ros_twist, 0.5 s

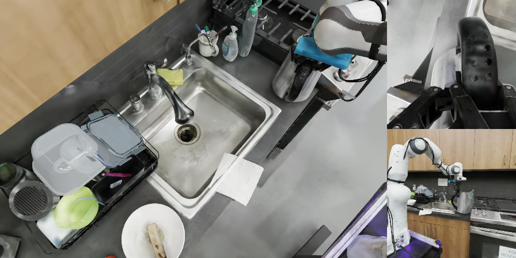R 555 -199 328, -1 0 -100, 92 40 -1, 37. Camera 371 430 977, 34 -29 -89, -64 -77 1

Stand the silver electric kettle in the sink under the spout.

twist: {linear: {x: 0.010, y: 0.040, z: 0.028}, angular: {x: 0.02, y: 0.00, z: 0.24}}
gripper: {position: 0.000}
